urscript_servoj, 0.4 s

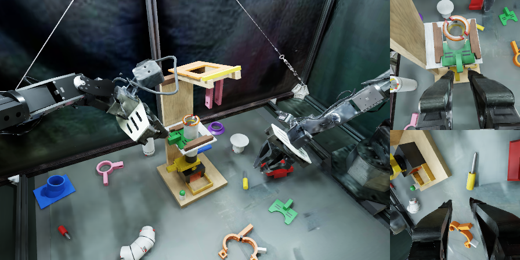R joints -24 -16 63 44 1 50, 122 -169 79, 25 61 -75, -36 -66 -66, 22. L joints 39 -3 18 -36 42 54, 215 62 220, 3 -70 -71, -100 -6 2, 19. Camera -225 189 633, 67 -32 -67, -42 -91 1
servoj([-0.4209, -0.2776, 1.1072, 0.7702, 0.0096, 0.8793]) # right
rq_move(173) # right
servoj([0.6734, -0.0513, 0.3183, -0.6370, 0.7277, 0.9417]) # left
rq_move(186) # left

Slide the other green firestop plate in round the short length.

servoj([-0.4617, -0.3173, 1.1371, 0.7325, 0.2764, 1.3177]) # right
rq_move(175) # right
rq_move(184) # left
